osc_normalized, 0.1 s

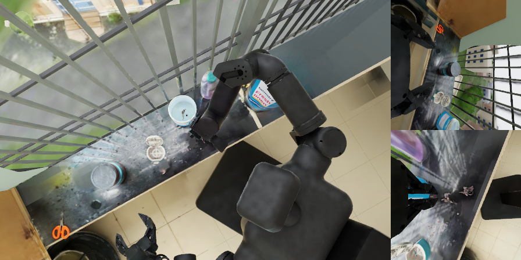R 357 -111 20, 17 -3 -99, 14 99 -1, 11. L 375 349 230, 79 -19 -59, -26 -97 -4, 103. Camera 286 9 1407, 5 -8 -100, -85 -53 0

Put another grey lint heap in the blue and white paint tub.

[-0.036, 0.009, 0.136, -0.003, 0.004, -0.001, 1.00, 0.000, 0.000, 0.000, 0.000, 0.000, 0.000, -1.00]
